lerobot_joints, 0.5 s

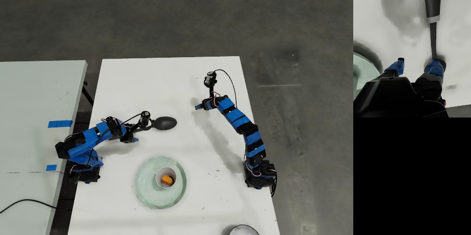R joints 62 41 -38 59 81, 289 -134 57, 40 25 -88, 36 -93 -10, 42. L joints -33 -20 27 65 66, 118 149 94, 17 -28 -95, 98 11 14, 45. Camera -198 -32 844, 47 2 -88, 4 -100 -1
{"right_j1.pos": 62.0, "right_j2.pos": 41.5, "right_j3.pos": -38.5, "right_j4.pos": 58.9, "right_j5.pos": 80.8, "right_grip.pos": 37, "left_j1.pos": -33.1, "left_j2.pos": -19.8, "left_j3.pos": 26.7, "left_j4.pos": 64.8, "left_j5.pos": 65.7, "left_grip.pos": 39}

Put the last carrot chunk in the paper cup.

{"right_j1.pos": 49.6, "right_j2.pos": 33.2, "right_j3.pos": -30.6, "right_j4.pos": 58.8, "right_j5.pos": 77.0, "right_grip.pos": 0, "left_j1.pos": -50.8, "left_j2.pos": -30.6, "left_j3.pos": 45.2, "left_j4.pos": 59.4, "left_j5.pos": 54.5, "left_grip.pos": 46}
